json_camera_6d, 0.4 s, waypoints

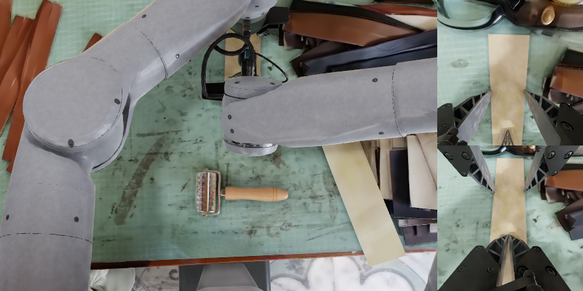R 44 -112 922, 1 -28 96, 100 3 0, 0. L 45 -198 937, -1 14 99, 100 0 1, 59. Camera 909, 0 -15 -99
{"right": {"position": [0.044, -0.112, 0.922], "rotation": [0.026, -0.959, -0.284, 1.000, 0.029, -0.003], "gripper": 0.000}, "left": {"position": [0.045, -0.198, 0.937], "rotation": [0.004, -0.990, 0.144, 1.000, 0.005, 0.007], "gripper": 0.059}}

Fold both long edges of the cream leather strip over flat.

{"right": {"position": [0.044, -0.111, 0.925], "rotation": [0.012, -0.959, -0.283, 1.000, 0.015, -0.007], "gripper": 0.001}, "left": {"position": [0.045, -0.198, 0.926], "rotation": [0.006, -0.988, 0.153, 1.000, 0.008, 0.009], "gripper": 0.054}}
